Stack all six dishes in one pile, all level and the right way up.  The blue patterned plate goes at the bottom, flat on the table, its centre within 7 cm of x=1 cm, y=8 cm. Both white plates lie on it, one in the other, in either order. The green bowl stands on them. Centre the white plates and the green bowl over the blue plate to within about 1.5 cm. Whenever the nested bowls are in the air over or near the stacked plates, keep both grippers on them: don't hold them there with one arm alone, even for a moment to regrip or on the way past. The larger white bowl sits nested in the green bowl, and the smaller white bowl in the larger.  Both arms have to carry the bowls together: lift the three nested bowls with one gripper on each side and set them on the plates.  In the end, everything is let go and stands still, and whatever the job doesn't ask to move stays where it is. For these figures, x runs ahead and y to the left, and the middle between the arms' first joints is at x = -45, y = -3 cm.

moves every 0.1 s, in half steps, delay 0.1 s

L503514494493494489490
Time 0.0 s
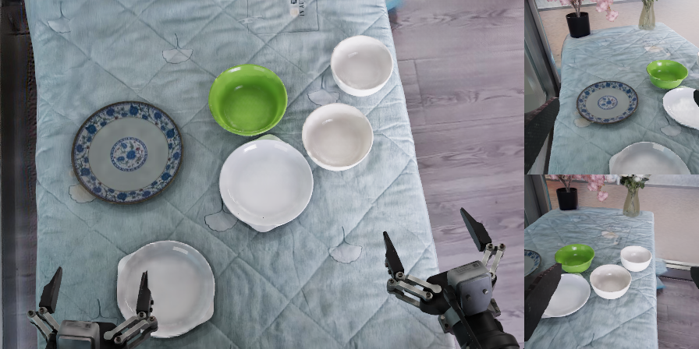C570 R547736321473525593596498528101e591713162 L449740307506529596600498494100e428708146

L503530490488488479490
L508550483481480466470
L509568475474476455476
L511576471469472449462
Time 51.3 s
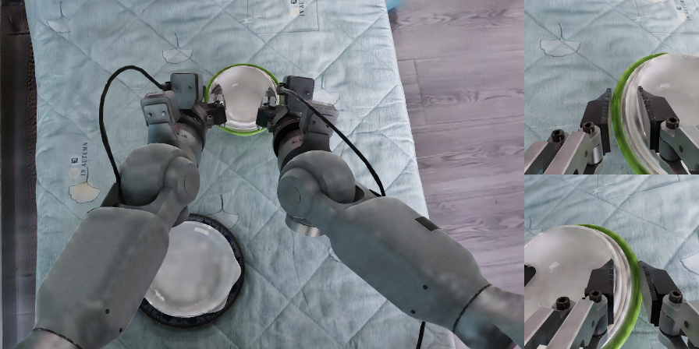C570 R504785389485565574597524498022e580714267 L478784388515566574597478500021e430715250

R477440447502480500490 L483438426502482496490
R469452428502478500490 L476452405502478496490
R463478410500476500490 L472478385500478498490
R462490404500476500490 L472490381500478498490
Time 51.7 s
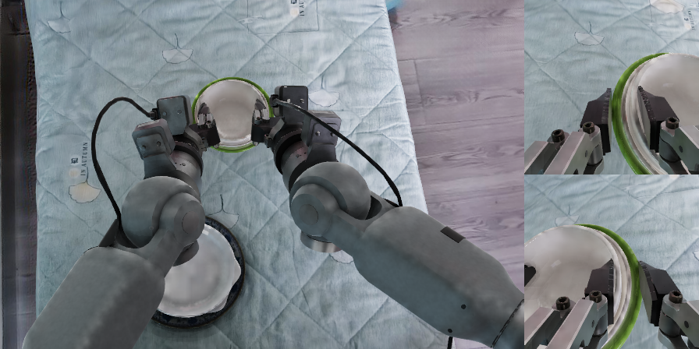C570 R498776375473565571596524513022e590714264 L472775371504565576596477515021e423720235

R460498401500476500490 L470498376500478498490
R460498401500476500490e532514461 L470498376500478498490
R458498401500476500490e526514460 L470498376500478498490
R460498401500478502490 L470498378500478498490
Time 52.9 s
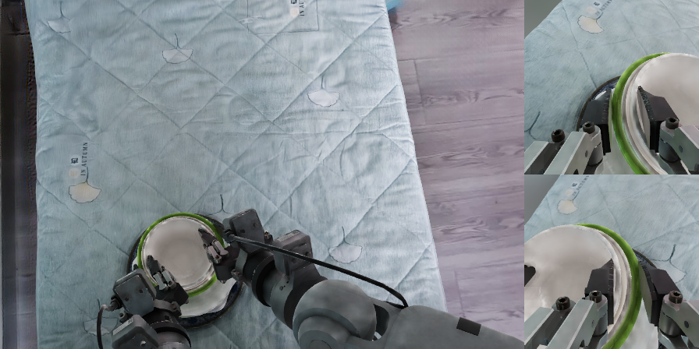C570 R477779329449566555584525549022e602717251 L455779316475565572584477550020e417724191

R502496504 L506496499
R502496504 L506496499
R502496504 L506496499
R502496504 L506496499
R502496504 L506496499
R502496504 L506498499
R504508504 L508510499
R506522505 L510522499
R506530505 L508532499
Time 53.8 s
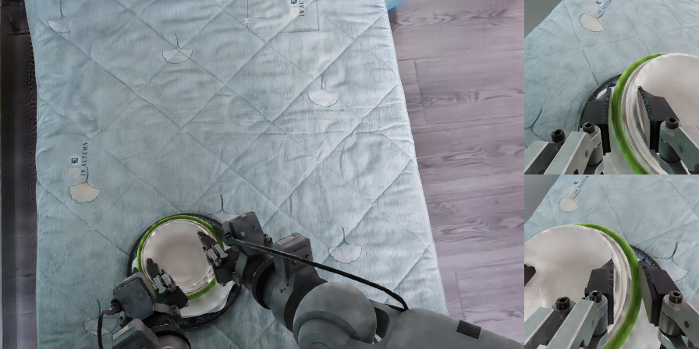C570 R478781329448565555584525549022e601717250 L455780316475564572584477550020e417724191

R504530504 L508532497
R504526504 L506526497
R504522502 L506522497
R504512504 L506512499
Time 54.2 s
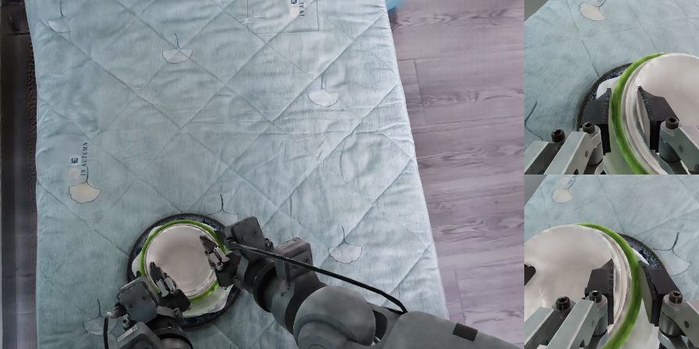C570 R478786329448565555584525549022e601718250 L455785316475564573584476550020e418725191

R504506502 L506506497
R504504502 L508506497
R504504502 L509506495
R504504502 L509506495
R502504502 L507504495
R502504502 L507504495
R504504502 L509506495
R504504502500500498519 L509506495498500498521
R504504500500500498519 L507504495498500498521
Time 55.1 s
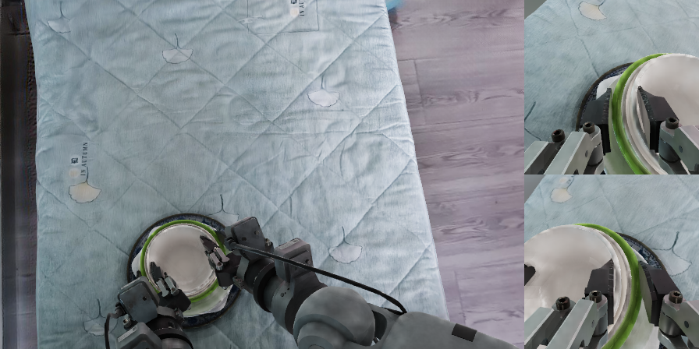C570 R478786330448565556584525549023e600718250 L455785316475564573584476550022e419725191

R502504500500500500516 L507504495498502500518
R500502498500500500506 L500502498500500500506
hold
hold
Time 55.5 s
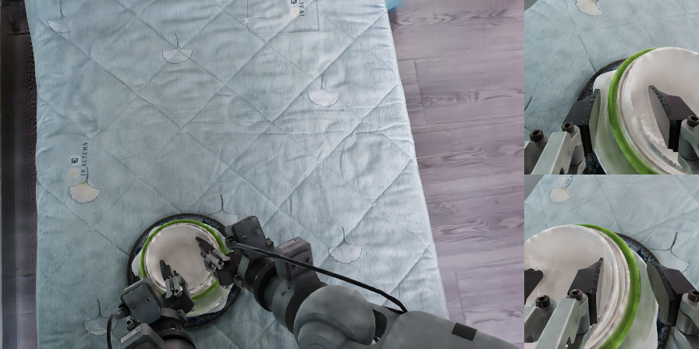C570 R478786330448565556584525549039e601718250 L457786316476565572584476549039e419725191

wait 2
R505480494 L501484494
R509458489 L503464490
R529428493 L502436480
R547414497 L499420472
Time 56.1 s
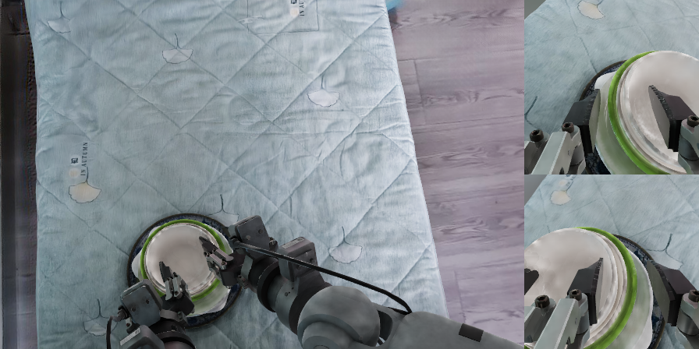C570 R481780328449566555584524549039e605716249 L457780313475565572583477550039e417724189

R557422508 L499424470
R551434511e550470485 L497434472
R541454508e536478486 L494454477
R530466505 L496464483e503496474
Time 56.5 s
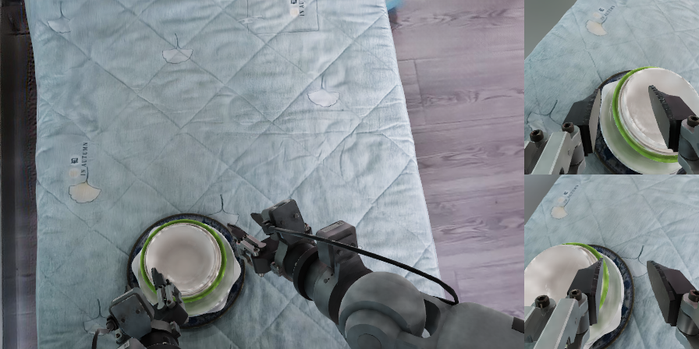C570 R493768331449565556584524549039e614710247 L456767308476565572583476550039e414722186

R512484499 L497482490e508500481
R502492500 L500492496
R496496498
R496498498
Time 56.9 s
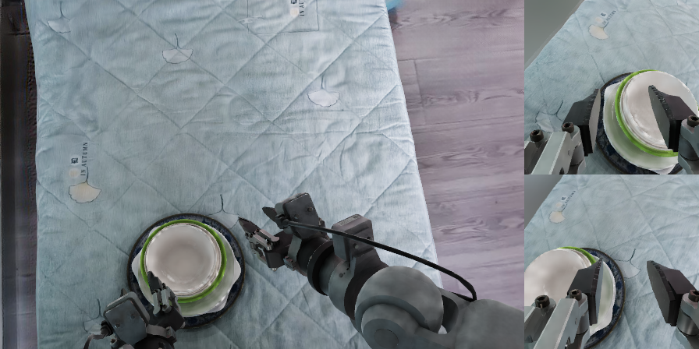C570 R494766331449565556584524549039e616709246 L455765306476565572584476549039e414721183

hold
hold
hold
hold
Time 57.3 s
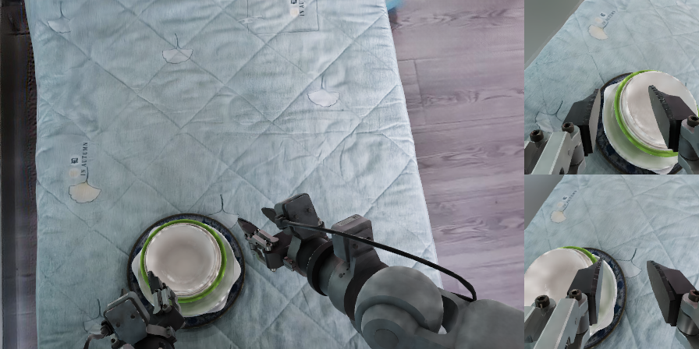C570 R494766330449565556584524549039e616709246 L456765307476565572584476549039e415721183

hold
hold
hold
hold
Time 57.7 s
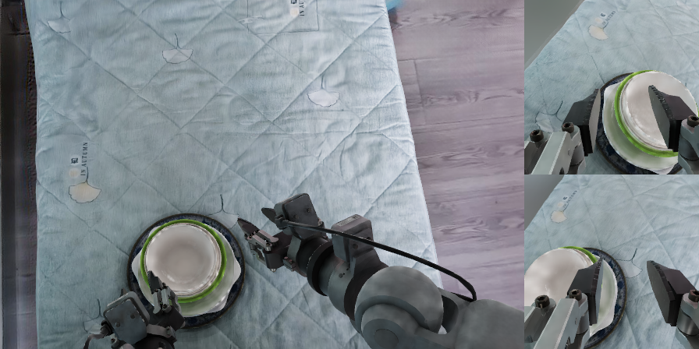C570 R494766330449565556584524549039e616709246 L456765307476565572584476550039e415721183

hold
hold
hold
hold
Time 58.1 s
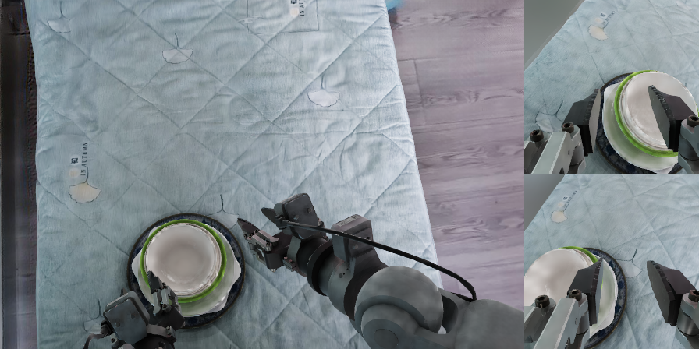C570 R494766330449565556584524549039e616709246 L456765307476565572584476550039e415721183

done
